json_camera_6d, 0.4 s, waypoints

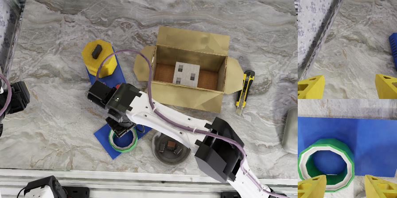R -70 79 884, -5 30 95, 77 -60 23, 44. L -371 -19 731, -19 -36 91, 95 -29 9, 57. Camera 935, -2 -35 -94
{"right": {"position": [-0.070, 0.079, 0.884], "rotation": [-0.640, -0.740, 0.205, 0.767, -0.599, 0.231], "gripper": 0.044}, "left": {"position": [-0.371, -0.019, 0.731], "rotation": [-0.230, -0.886, -0.403, 0.954, -0.287, 0.087], "gripper": 0.057}}

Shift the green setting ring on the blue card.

{"right": {"position": [-0.058, 0.091, 0.896], "rotation": [-0.642, -0.715, 0.277, 0.767, -0.609, 0.204], "gripper": 0.043}, "left": {"position": [-0.370, -0.019, 0.731], "rotation": [-0.232, -0.886, -0.402, 0.954, -0.289, 0.087], "gripper": 0.058}}
